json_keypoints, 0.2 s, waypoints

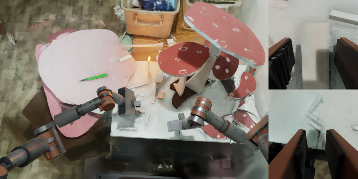R 356 -187 96, 21 3 -98, 17 -99 1, 20. L 462 22 30, 5 -55 -83, -100 -9 -1, 40. Camera 23 14 1201, 43 3 -90, 4 -100 -1
{"right": {"points": [330.3, -190.1, 213.3, 352.6, -167.6, 95.9, 359.2, -206.6, 96.3]}, "left": {"points": [455.8, 88.6, 129.9, 432.7, 19.8, 29.7, 492.1, 24.9, 30.2]}}

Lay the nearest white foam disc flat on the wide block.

{"right": {"points": [330.3, -190.1, 213.3, 352.7, -167.6, 95.9, 359.3, -206.7, 96.3]}, "left": {"points": [453.9, 87.0, 146.6, 431.2, 18.3, 46.5, 489.9, 23.3, 47.0]}}
